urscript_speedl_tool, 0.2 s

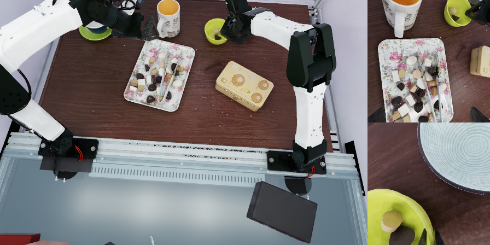R 203 741 660, -2 84 54, 89 27 -38, 8. L -118 570 506, 47 82 33, 86 -34 -37, 94. Camera 780, 1 94 34, 100 -1 0

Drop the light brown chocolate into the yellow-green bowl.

speedl(in_tool([0.001, -0.003, -0.001, 0.00, 0.00, 0.00]), a=5) # right
rq_move(249) # right
speedl(in_tool([0.000, 0.000, 0.000, 0.00, 0.00, 0.00]), a=5) # left
rq_move(0) # left
